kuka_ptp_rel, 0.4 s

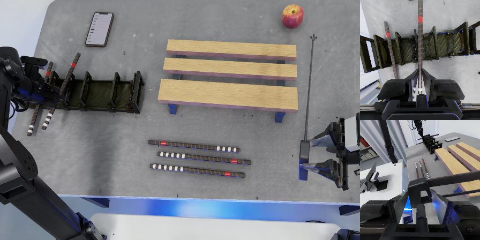R joints -18 83 55 -81 -56 -98, 213 -217 164, 6 85 -53, 95 -22 -24, 56. L joints 27 110 89 -56 10 36, 383 457 103, 26 -6 -96, -18 -98 2, 12. Camera -16 0 863, 41 10 -91, 5 -99 -9

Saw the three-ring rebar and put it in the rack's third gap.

R: PTP_REL {A1 0.06, A2 -0.10, A3 0.05, A4 0.08, A5 0.05, A6 0.06}
R: GRIP(15.5)
L: PTP_REL {A1 3.24, A2 2.09, A3 2.61, A4 0.10, A5 -0.62, A6 -2.53}
L: GRIP(0.0)
